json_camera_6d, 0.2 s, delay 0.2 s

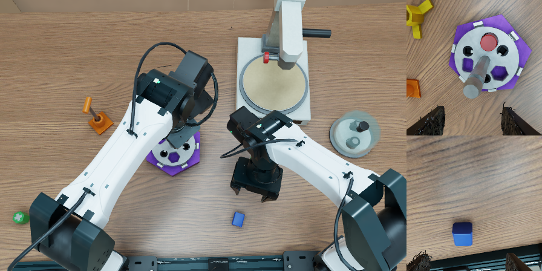R 114 139 829, -10 64 77, 96 27 -10, 54. L -70 -18 772, -10 15 98, 68 73 -4, 42. Camera 903, 1 -33 -94
{"right": {"position": [0.114, 0.139, 0.829], "rotation": [0.272, -0.723, 0.635, 0.958, 0.269, -0.104], "gripper": 0.054}, "left": {"position": [-0.070, -0.018, 0.772], "rotation": [0.723, -0.668, 0.176, 0.683, 0.729, -0.043], "gripper": 0.042}}

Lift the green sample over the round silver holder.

{"right": {"position": [0.099, 0.167, 0.847], "rotation": [0.297, -0.672, 0.679, 0.946, 0.302, -0.115], "gripper": 0.054}, "left": {"position": [-0.117, 0.040, 0.789], "rotation": [0.322, -0.947, -0.010, 0.942, 0.321, -0.099], "gripper": 0.043}}
